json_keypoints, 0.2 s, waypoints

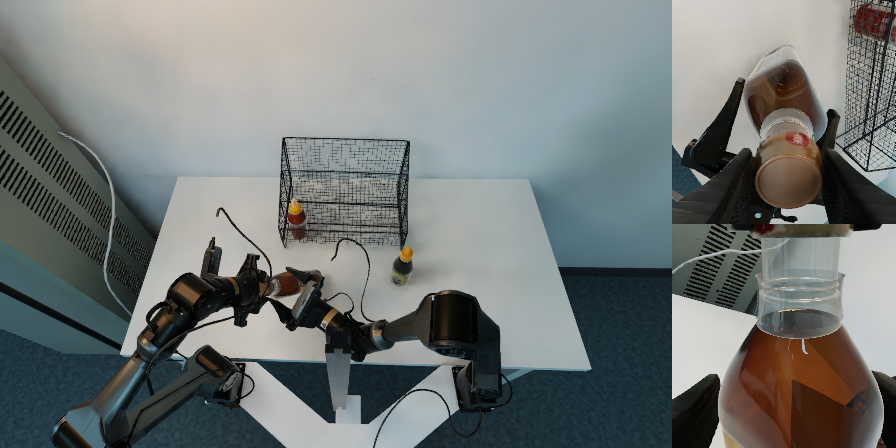R 183 159 169, 60 80 -7, 70 -48 52, 79. L 146 186 245, 42 -32 -85, 85 -19 49, 36. Camera -166 18 1010, 53 2 -85, 2 -100 -1
{"right": {"points": [111.3, 63.4, 178.1, 148.1, 183.0, 143.4, 217.8, 135.6, 195.4]}, "left": {"points": [95.4, 223.9, 346.8, 169.3, 180.4, 258.4, 122.0, 190.7, 231.2]}}

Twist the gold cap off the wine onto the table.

{"right": {"points": [111.3, 63.4, 178.1, 162.1, 173.5, 153.9, 203.8, 145.1, 184.9]}, "left": {"points": [89.4, 229.5, 356.1, 148.8, 189.9, 259.2, 131.8, 193.5, 249.4]}}
